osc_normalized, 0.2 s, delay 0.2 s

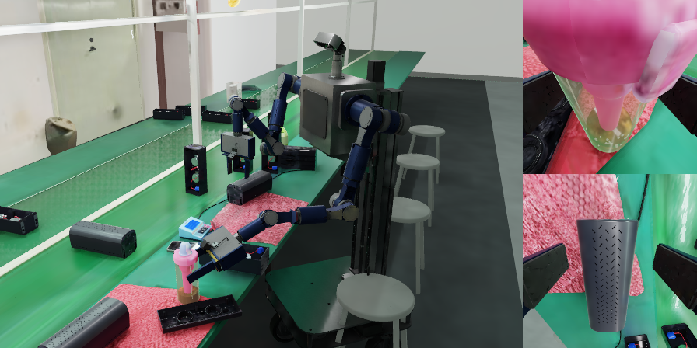R 338 -221 140, 0 -1 -100, 57 -82 0, 86. L 714 442 104, 92 10 -37, 11 -99 -1, 85. Camera 953 1735 884, -33 -88 -34, -94 35 0

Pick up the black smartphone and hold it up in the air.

[0.000, 0.000, 0.000, 0.000, 0.000, 0.000, -1.00, -0.103, -0.013, 0.032, 0.004, 0.002, 0.000, -1.00]
